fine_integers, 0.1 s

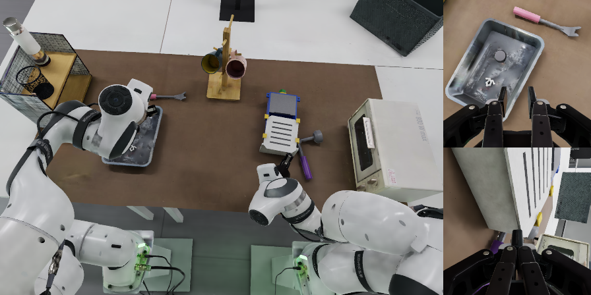R 376 -244 82, 80 -41 -44, 39 -20 90, 0. L 414 319 252, 40 18 -90, 43 -90 0, 30. Camera -40 12 1045, 41 1 -91, 6 -100 1
37629,-24429,8179,17877,10907,6846,0,41424,31862,25182,-28991,-6523,-6729,2981

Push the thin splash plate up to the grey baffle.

38708,-25259,8578,17686,11022,7051,14,41444,31855,25194,-28989,-6529,-6721,3021
